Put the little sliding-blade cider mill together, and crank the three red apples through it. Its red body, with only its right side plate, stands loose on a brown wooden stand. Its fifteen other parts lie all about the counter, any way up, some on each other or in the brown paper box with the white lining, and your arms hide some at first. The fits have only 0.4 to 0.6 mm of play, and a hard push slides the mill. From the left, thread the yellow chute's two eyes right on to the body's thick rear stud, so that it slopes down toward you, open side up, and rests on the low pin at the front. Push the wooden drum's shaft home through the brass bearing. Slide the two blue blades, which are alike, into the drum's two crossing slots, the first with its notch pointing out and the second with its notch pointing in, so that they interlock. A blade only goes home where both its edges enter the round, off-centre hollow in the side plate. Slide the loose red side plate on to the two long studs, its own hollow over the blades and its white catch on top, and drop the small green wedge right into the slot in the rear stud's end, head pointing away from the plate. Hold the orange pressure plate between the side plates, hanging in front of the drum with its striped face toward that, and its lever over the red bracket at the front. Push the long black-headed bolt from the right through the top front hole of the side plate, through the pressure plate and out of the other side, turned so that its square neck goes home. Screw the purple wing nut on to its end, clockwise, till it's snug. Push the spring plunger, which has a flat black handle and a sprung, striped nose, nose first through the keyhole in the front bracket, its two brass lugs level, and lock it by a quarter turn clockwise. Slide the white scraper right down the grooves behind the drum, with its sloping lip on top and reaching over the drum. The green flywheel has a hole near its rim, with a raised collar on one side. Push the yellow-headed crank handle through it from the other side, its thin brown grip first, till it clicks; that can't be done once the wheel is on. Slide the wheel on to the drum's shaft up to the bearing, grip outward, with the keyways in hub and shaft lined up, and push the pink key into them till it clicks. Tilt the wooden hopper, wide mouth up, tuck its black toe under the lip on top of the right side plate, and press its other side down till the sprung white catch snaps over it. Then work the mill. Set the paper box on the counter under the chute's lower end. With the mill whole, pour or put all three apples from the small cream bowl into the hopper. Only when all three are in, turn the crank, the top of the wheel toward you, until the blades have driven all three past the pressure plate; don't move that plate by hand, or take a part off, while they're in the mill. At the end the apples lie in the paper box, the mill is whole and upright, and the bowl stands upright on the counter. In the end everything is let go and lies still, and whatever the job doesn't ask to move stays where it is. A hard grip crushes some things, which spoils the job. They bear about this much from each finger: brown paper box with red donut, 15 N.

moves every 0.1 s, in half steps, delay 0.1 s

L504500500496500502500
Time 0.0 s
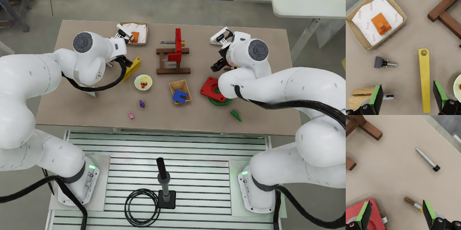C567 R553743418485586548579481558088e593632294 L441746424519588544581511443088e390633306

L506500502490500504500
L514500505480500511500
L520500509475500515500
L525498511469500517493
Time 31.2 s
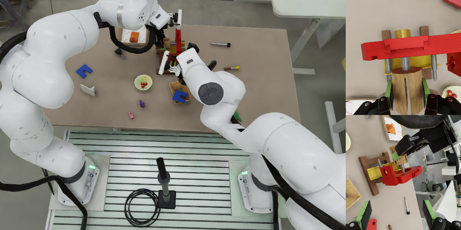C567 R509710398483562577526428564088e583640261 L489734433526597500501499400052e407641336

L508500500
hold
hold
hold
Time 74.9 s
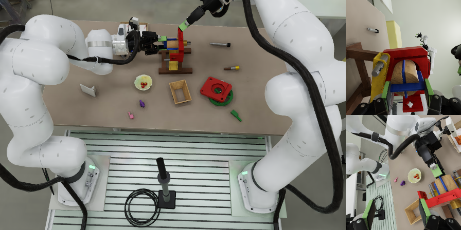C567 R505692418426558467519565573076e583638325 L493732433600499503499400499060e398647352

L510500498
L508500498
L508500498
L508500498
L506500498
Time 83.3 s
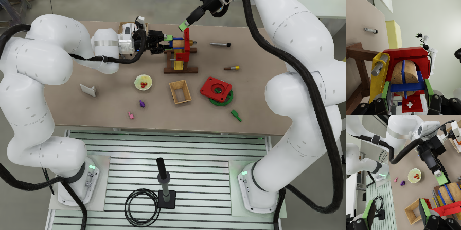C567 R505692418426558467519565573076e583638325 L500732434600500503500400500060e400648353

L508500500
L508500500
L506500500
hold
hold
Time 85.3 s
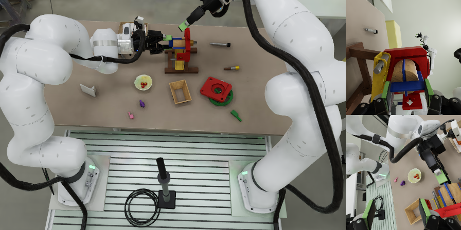C567 R505692418426558467519565573076e583638325 L499732434600499503499400500060e400649353

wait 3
L502500500
L504502500
L512500499
L520500501
L520500501
L518502503
L518502501
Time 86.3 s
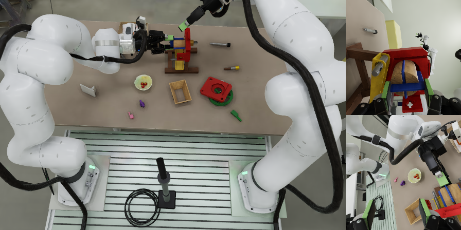C567 R505692418426558467519565573076e583638325 L500732434600500502500400500060e400649353

L524502501
L524502501
L522502501
L518502499
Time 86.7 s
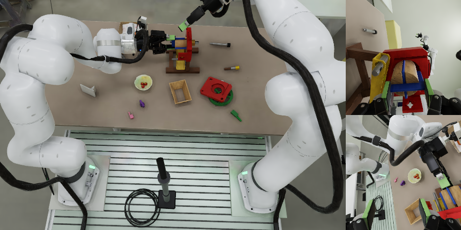C567 R505692418426558467519565573076e583638325 L502732434600500503500400500060e401649354

L516502499
L516502499
L514502499
L514502499
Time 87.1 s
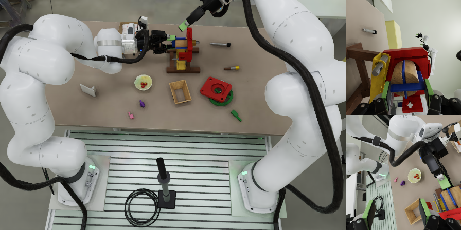C567 R505692418426558467519565573076e583638325 L503732434600499503499400500060e401649354

L512502499
L512502499
L512502499
L512502499
L512502499
L512502499
L512502499
L512502499
L512502499
L510502500
L508502500
L502502500
L496502500
L492500500
L490500500
L490500500
L494500500
hold
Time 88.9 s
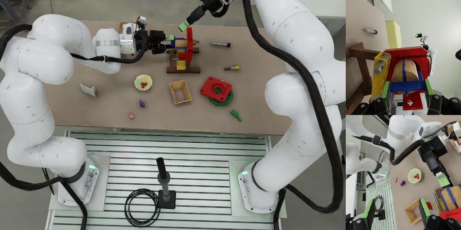C567 R505692418426558467519565573076e583638325 L501732434600499503499400500060e400649354

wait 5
L502500500
L504500502
L514500501
L520500501
L520500501
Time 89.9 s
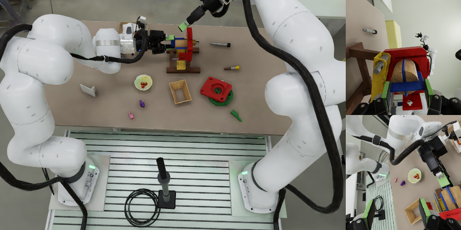C567 R505692418426558467519565573076e583638325 L502732434600500502500400500060e401649354

L516502501
L520502501
L526502501
L524502501
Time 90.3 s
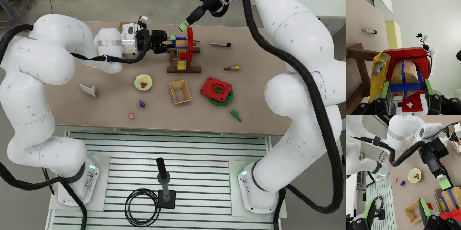C567 R505692418426558467519565573076e583638325 L503732435600500503500400500060e401649354

L520502501
L516500501
L514500501
L514500501
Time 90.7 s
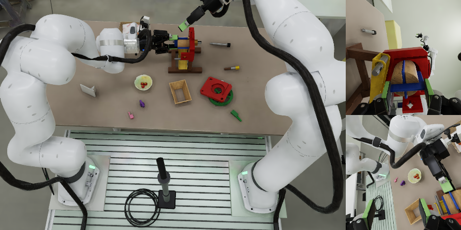C567 R505692418426558467519565573076e583638325 L505732435600500503500400500060e402650354

L512502499
L510502500
L508502500
L506500500
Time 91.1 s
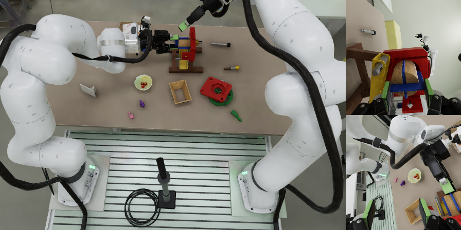C567 R505692418426558467519565573076e583638325 L506732435600499503499400500060e402650355

L506500500
L506500500
hold
hold
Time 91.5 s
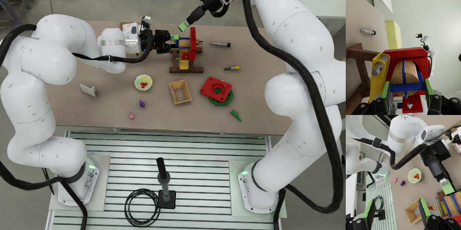C567 R505692418426558467519565573076e583638325 L506732435600500503500400500060e402650355

hold
L498500500
L494500500
L488500501
L484500501
L484500501
L486500501
L490500500
L490500500
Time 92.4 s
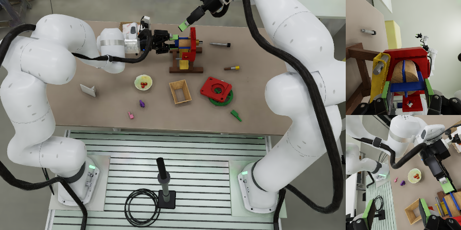C567 R505692418426558467519565573076e583638325 L505732435600499503499400500060e402650355

L492500500
hold
hold
hold
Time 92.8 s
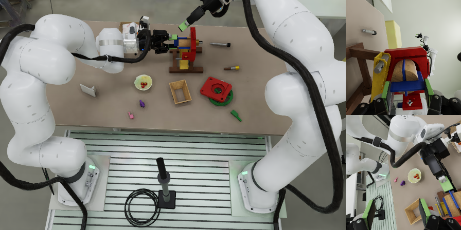C567 R505692418426558467519565573076e583638325 L504732435600499503499400500060e402650355

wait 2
L502500500
L504502500
L514502499
L520500501
L520500501
L518500501
L520502501
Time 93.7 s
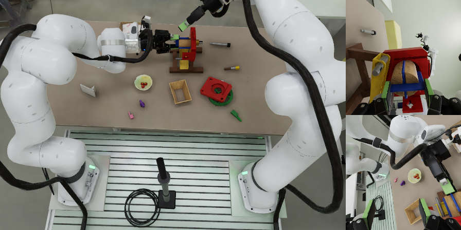C567 R505692418426558467519565573076e583638325 L506732435600500502500400500060e402650355

L526502501
L524502501
L520502499
L518502499
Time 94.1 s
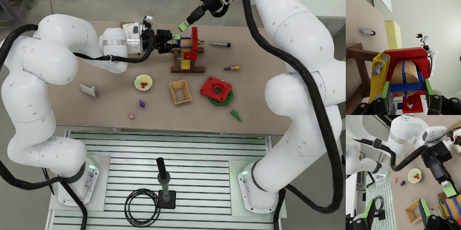C567 R505692418426558467519565573076e583638325 L508732435600500503500400500060e403651355

L516502499
L516502499
L514502499
L514502499
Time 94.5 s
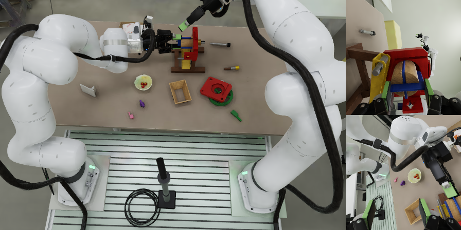C567 R505692418426558467519565573076e583638325 L509732435600499503499400500060e403651355

L514502497
L514502497
L514502497
L512502497
L512502497
L512502497
L512502497
L512502497
L512502497
L510502500
L508502500
L502502500
L496502500
L494502500
L490500500
L490500500
L494500500
hold
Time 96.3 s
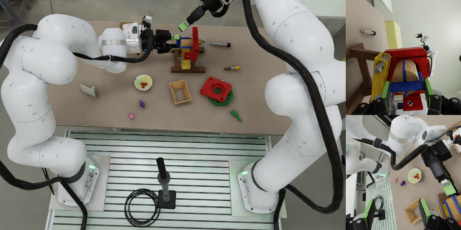C567 R505692418426558467519565573076e583638325 L507732435600499503499400500060e402651355

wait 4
L502500500
L504498500498500500490
L514498501
L520500501
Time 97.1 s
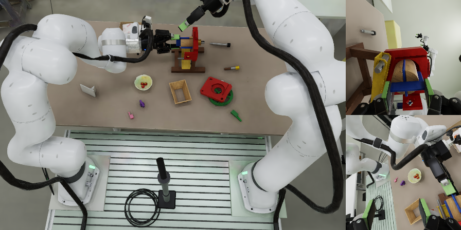C567 R505692418426558467519565573076e583638325 L507732435600499502499400501060e402651355

L518500501
L516502499
L520500499
L526500501
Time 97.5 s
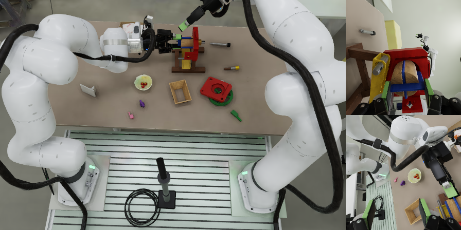C567 R505692418426558467519565573076e583638325 L510732435600500503500400501060e403651356

L522500499
L516500499
L514500499
L512500499
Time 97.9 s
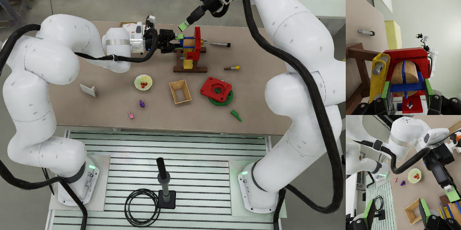C567 R505692418426558467519565573076e583638325 L511732435600500503500400501060e404651356

L512500499
L510500498
L510500498
L510500498
L510500498
L510500498
L510500498
L510500498
L510500498
L510500498
L510500498
L510500498
L508500498
L504500498
L498500500
L492500500
L492500500
L490500500
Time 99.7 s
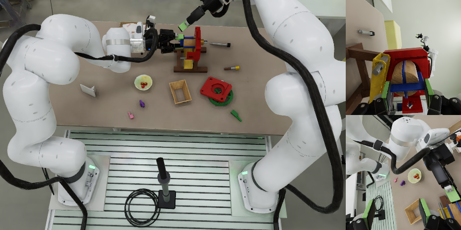C567 R505692418426558467519565573076e583638325 L511732436600499503499400501060e404652356

L490500500
L492500500
L494500500
hold
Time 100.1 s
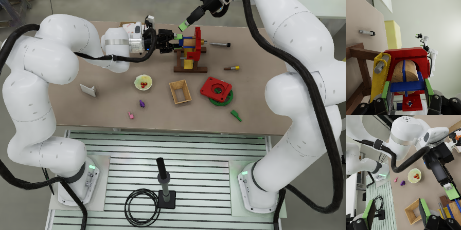C567 R505692418426558467519565573076e583638325 L510732436600499503499400501060e403652356

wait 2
L500500500
L502502500500500498490
L504502500
L508504500500500494490
L510504502
L514504501
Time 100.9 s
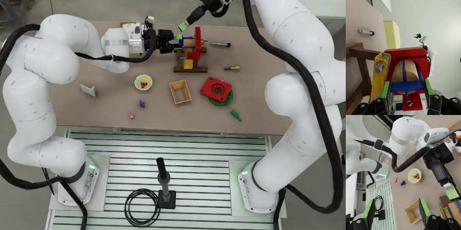C567 R505692418426558467519565573076e583638325 L511733436600497502497400501060e404652357

L516500501
L516498499
L514500499
L508502502
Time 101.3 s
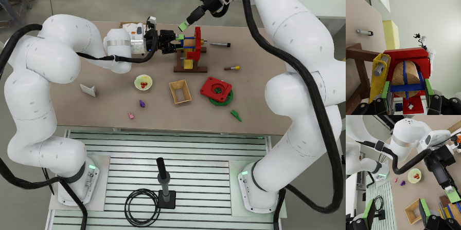C567 R505692418426558467519565573076e583638325 L512732435600497502497400501060e404653357

L506502502
L504502502
L504502500
L504502500
hold
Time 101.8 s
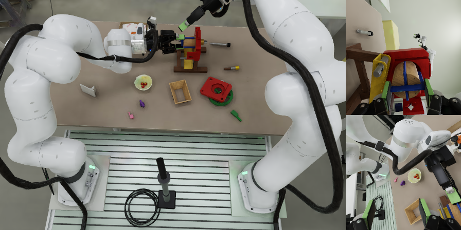C567 R505692418426558467519565573076e583638325 L513733436600497502497400501060e404653358

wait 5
L500498500
hold
L502496500
hold
L504496500
L506498500
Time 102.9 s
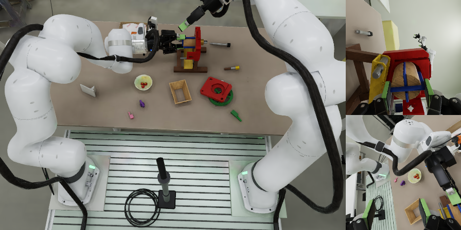C567 R505692418426558467519565573076e583638325 L514732436600497503497400501060e405653358

L508498500498500500490
L510500500
L508500500498500502490
L506500500
